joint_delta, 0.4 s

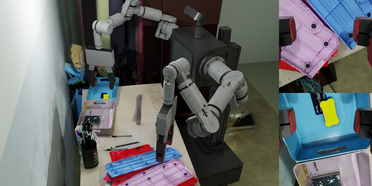R joints 19 85 -16 -47 -68 -98 -16, 499 -332 120, -5 -7 -100, -82 57 0, 106. L joints -157 -60 128 -108 -79 132 -23, 383 431 172, 0 -1 -100, -69 -72 1, 106. Camera 874 1408 1261, -29 -77 -56, -94 35 0

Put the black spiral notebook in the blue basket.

R491523521495461505599500
